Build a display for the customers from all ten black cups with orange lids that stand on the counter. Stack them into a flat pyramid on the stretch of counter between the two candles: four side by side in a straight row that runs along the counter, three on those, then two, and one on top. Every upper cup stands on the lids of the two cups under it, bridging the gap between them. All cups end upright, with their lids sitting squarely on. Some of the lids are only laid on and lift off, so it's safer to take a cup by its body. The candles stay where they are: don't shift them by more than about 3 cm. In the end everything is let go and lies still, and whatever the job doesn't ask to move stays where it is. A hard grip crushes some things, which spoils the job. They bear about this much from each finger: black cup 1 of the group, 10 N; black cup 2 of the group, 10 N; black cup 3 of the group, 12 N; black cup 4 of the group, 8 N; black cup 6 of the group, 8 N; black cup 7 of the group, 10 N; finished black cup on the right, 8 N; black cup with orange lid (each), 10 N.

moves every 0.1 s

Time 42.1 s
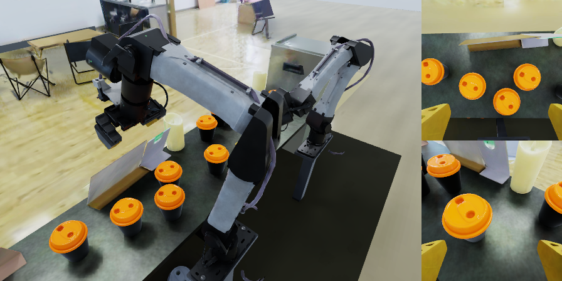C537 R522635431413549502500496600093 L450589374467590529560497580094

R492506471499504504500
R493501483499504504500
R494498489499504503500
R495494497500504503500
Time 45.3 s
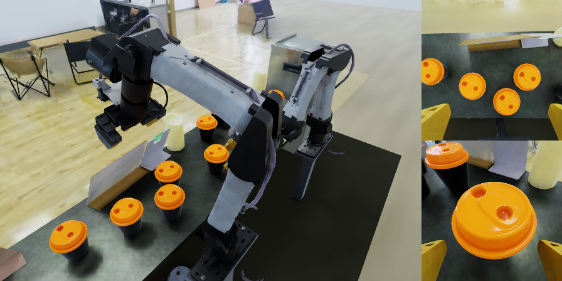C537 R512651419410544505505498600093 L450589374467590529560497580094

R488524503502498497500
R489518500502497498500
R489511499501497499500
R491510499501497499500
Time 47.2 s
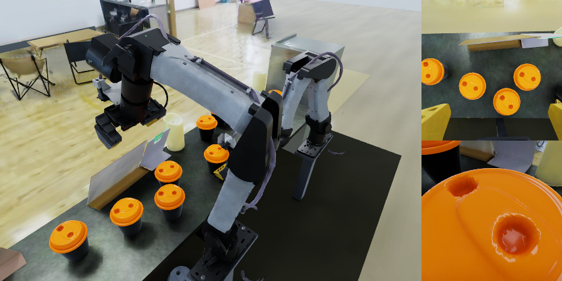C537 R504658419411545504503497600093 L450589374467590529560497580094

R501504500
R501503500
hold
hold
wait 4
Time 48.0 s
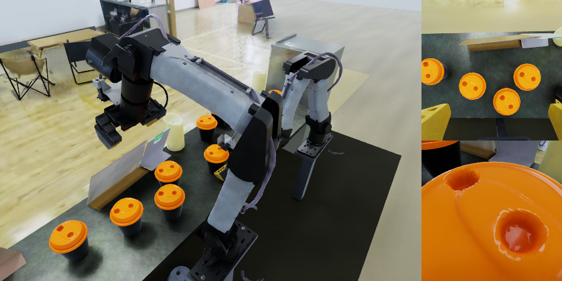C537 R504659419411546503502496600093 L450589374467590529560497580094

R501500501500501500483
R501500501500500500483
R501500501500500500491
hold
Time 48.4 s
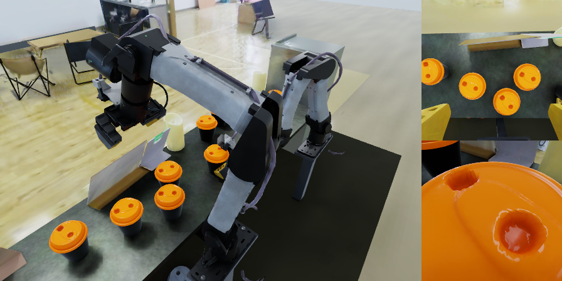C537 R504659419411546503502496600076 L450589374467590529560497580094

hold
hold
R501501500500500500493
R501500500500500500493
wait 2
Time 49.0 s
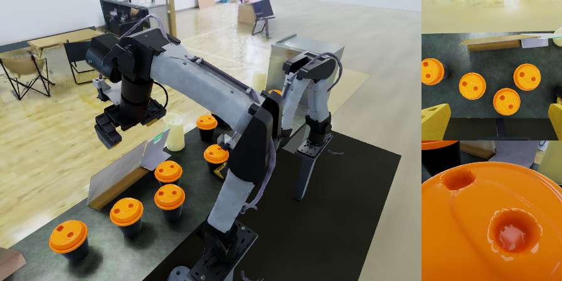C537 R504659419411546503502496600071 L450589374467590529560497580094

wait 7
R501496500500501501500
R501492500500501502500
R500480502500502504500
R500467503500504505500
R501450511500505506500
R501438517499505506500
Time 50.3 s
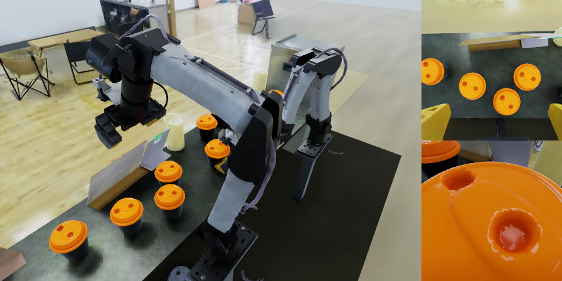C537 R505654421411546505503495600071 L450589374467590529560497580094

R504437532499507506500
R506442546499509505500
R509453557499510503500
R512462559499508501500
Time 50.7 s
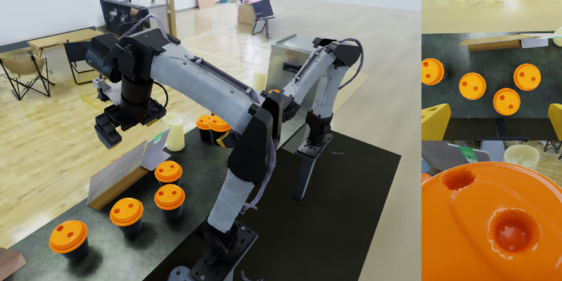C537 R507636434411543513513496599071 L450589374467590529560497580094

R514469559499507501500
R514472558500506501500
R515477558500506501500
R515479558500505500500
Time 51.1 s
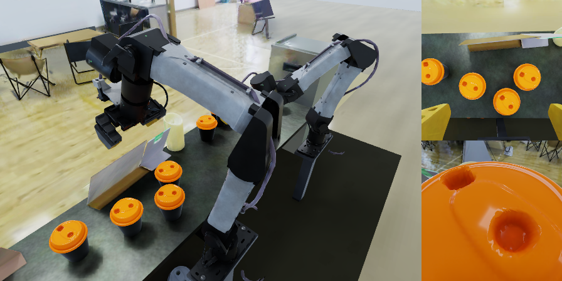C537 R512626460414543526527496596071 L450589374467590529560497580094

R515482558500505500500
R514484557499504500500
R513486557499504500500
R511487556499504500500
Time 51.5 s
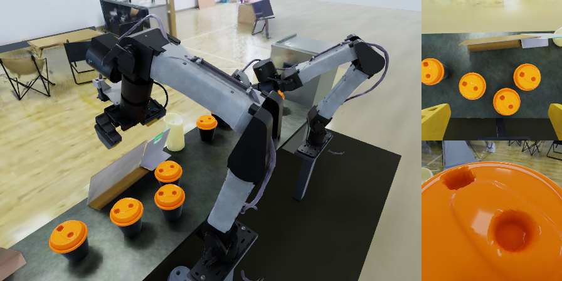C537 R518625484419547537540496592071 L450589374467590529560497580094

R507487553500503501500
R503485551501502503500
R497494540501500502500
R493502529501498502500
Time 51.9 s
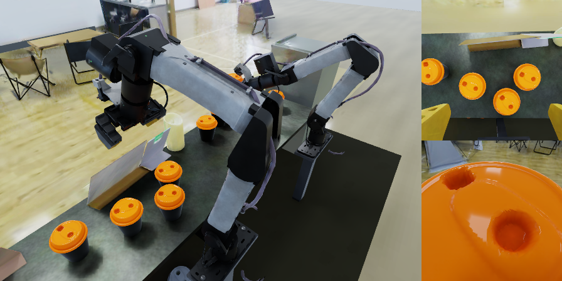C537 R521625500423548543547496588071 L450589374467590529560497580094

R490503515501497502500
R490501507501497503500
R492497502501497503500
R495497501
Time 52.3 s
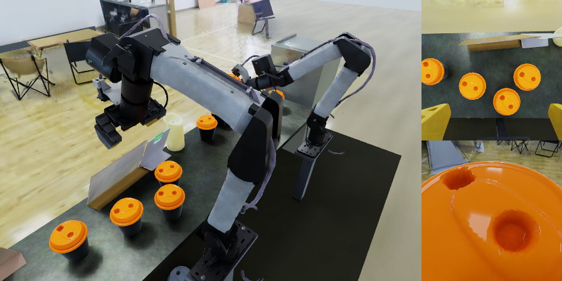C537 R519628504422546542546497589071 L450589374467590529560497580094

R498498500
R498497500
R498498500
R498497501
R499498501
R499498501
R498498500
R498498500
R498498500
R498498500
R498498500
R499498500
R499498500
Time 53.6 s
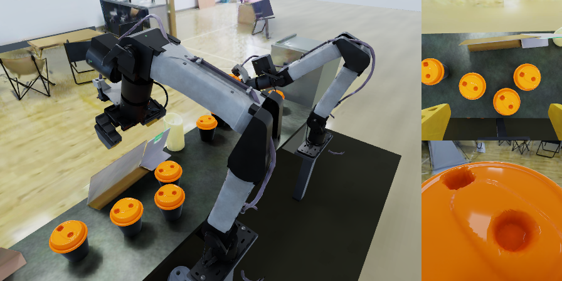C537 R519628504421546541545497589071 L450589374467590529560497580094

R499498501
R499498501
R499498501
R500497501
R500497501
R500497501
R500497501
R500497501
R499497501
R499497501
R499498500
R499498501
R498498501
R497501501
R495503502
R492508503
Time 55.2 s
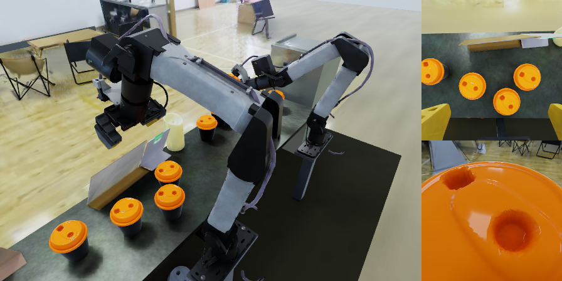C537 R518628505421545541545497589071 L450589374467590529560497580094

R491511504
R492511504
R495507502
R495504501
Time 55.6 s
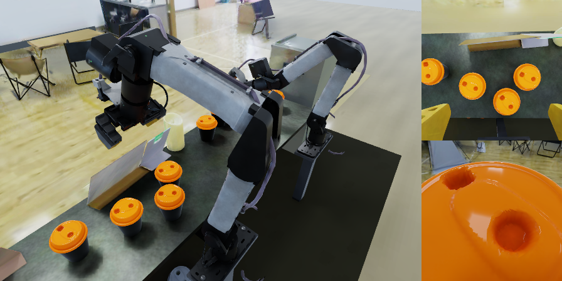C537 R516632506421546541545497589071 L450589374467590529560497580094

R495504502
R495507502
R495508502
R497507501
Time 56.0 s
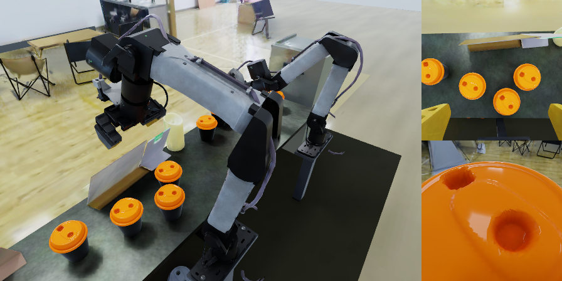C537 R514633507421545541545497589071 L450589374467590529560497580094

R498507500
R499505499
R500505499
R501504498
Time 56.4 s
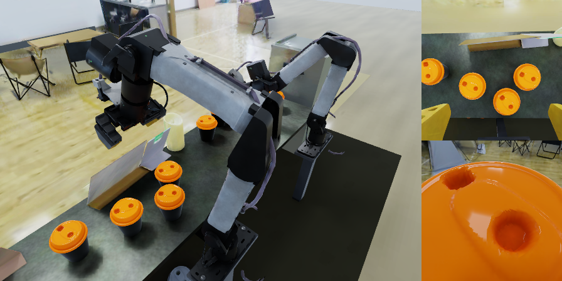C537 R514634507421545541545497589071 L450589374467590529560497580094

R501504498
R501504498
R501504498
R501504498
R501504498
R501504499
R501504499
R500503500
R500503499
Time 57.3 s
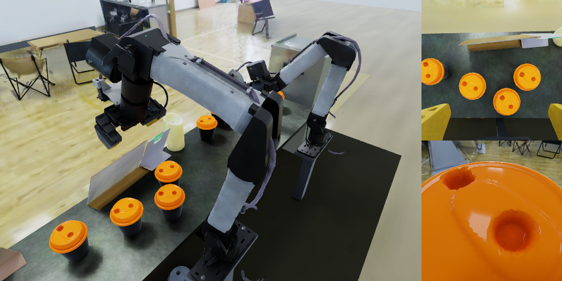C537 R514634507421545541545497589071 L450589374467590529560497580094

R500502499
hold
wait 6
R501501500499500499523
R501501500499500499523
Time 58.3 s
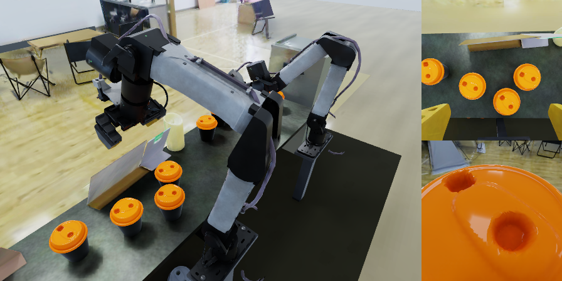C537 R514635507421545541545497589087 L450589374467590529560497580094

R500501500499500499512
hold
hold
hold
R502498499 L502501502499501502500
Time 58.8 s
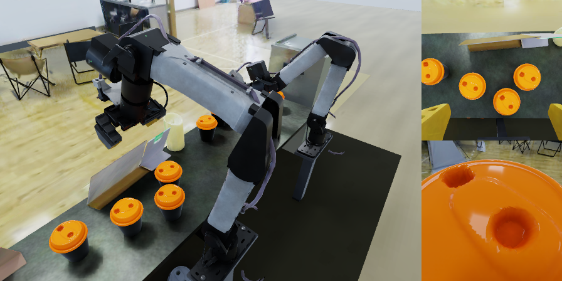C537 R514635507421546541545497589093 L450589374467590529560497580094

R504494499 L504503505498501503500
R509487496 L510506510499503504500
R514479493501500503500 L516510515501504504500
R518471491502500504500 L523515522503506505500
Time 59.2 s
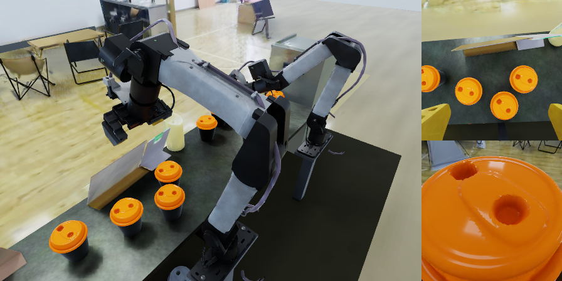C537 R517634505422548540545497589093 L452590378465588531564499577094

R520471490502500503500 L528518527504507505500
R521469489 L534523532505508505500
R522467490 L536525535506507505500
R526462490501500503500 L537528535506506504500
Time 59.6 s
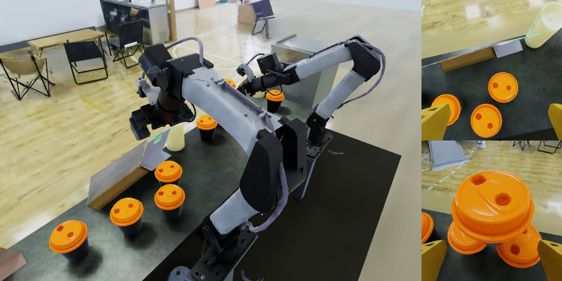C537 R526626500423549540545497589093 L465597393463581545577499564094

R528455492502500503500 L535530535505505504500
R534455501503499505500 L534531534505504504500
R538455508504498507500 L533532534506504504500
R541469513504497507500 L531532534506503505500
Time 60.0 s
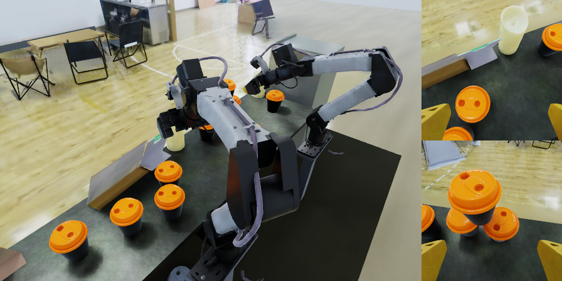C537 R540618502425550543549498587093 L478606408466574558585498553094

R540479513504495506500 L530532534506503505500
R537490513504494504500 L527533535506503505500
R535501510503493503500 L525536537505504505500
R534510510503493502500 L523538538505506505500
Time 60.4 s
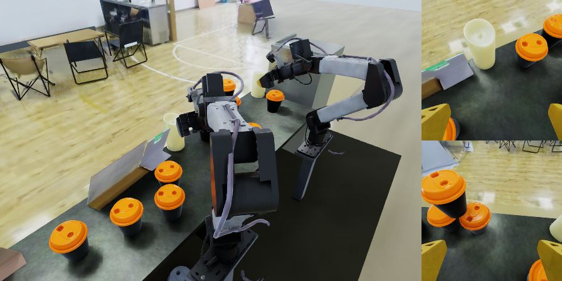C537 R556616511426548548554498584093 L488615424468564570590497544094

R535518509502493502500 L522539539505507505500
R536524511503495502500 L519540540505509505500
R537529512503496502500 L517541542504511505500
R534532512503497502500 L514540539503513505500
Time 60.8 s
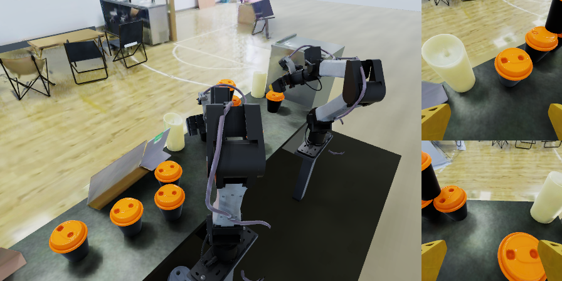C537 R572626519429548551559500581093 L493624441472552580593495536094

R531530512505498502500 L513539536503515505500
R524524508505498502500 L512533529502514504500
R519520505505498502500 L510529522500513503500
R512512503505497502500 L507521514499510503500
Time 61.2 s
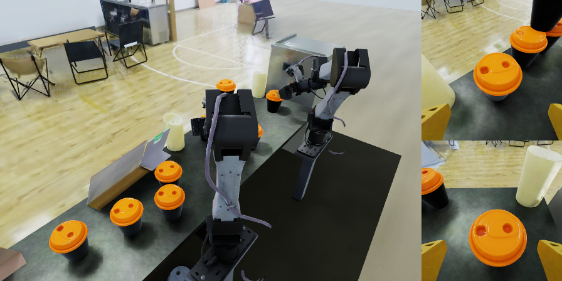C537 R582636523431548554562499579093 L497633452481547586597497523094

R507508501504497502500 L503514510499507502500
R501502499503497502500 L500507506500504502500
R499499497503497502500 L499502504
R498497497502497502500 L499500503
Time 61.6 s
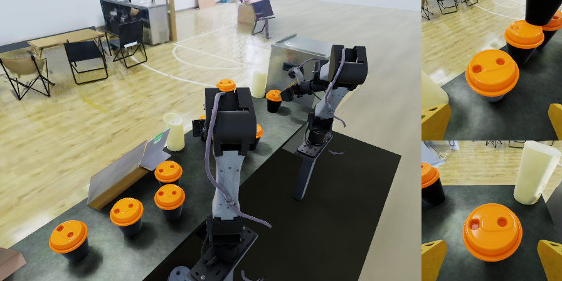C537 R583638524431547555561498579093 L498635453484547587598498519094

R498498497502498502500 L498500502
R498498498502498502500 L498500502
R498498498 L498500502
R498497498 L498500502
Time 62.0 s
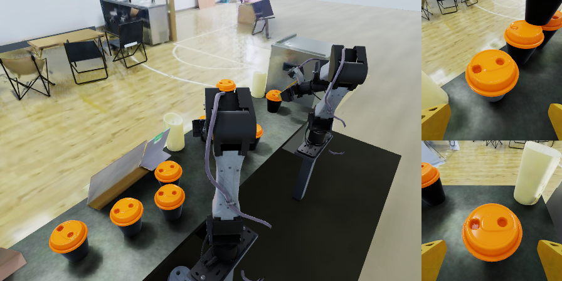C537 R583638524430547555561498579093 L498635453484547587598498519094

R498498498 L498500502
R498498498 L498501502
R498498498 L498500502
R498498497
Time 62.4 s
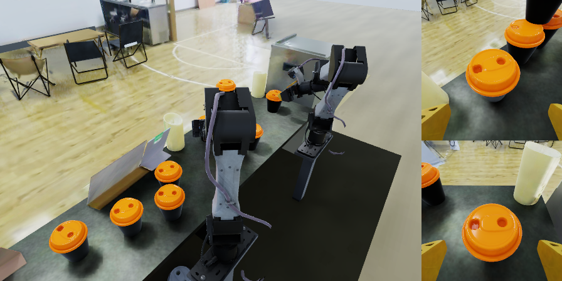C537 R583638524430547555561498579093 L498636453484547587598499518094

R498498497 L499498501
R499498498 L500498501
R499498499 L500498501
R499498499 L500498501
